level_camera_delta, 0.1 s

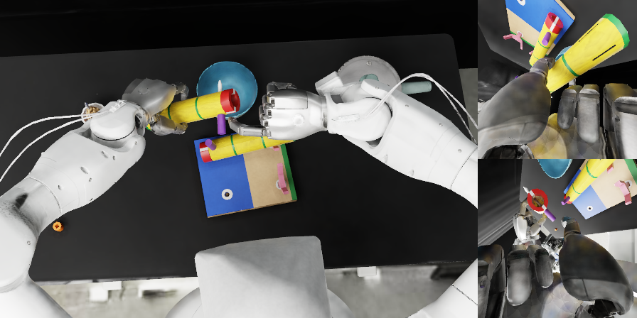R 23 984 352, -59 70 40, 78 62 6, 70, tips -65 -50 201, -62 -134 200, -30 -76 98, -10 -80 92, 9 -86 81. L -127 1100 404, 34 94 5, -4 -4 100, 45, tips -49 69 195, -50 126 196, -25 80 96, -5 82 91, 13 87 82. Camera 1283, 0 96 26, 100 0 0

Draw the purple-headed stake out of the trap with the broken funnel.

R500500500500500500502t500500500i500500500 L537474499491495488491m500500500
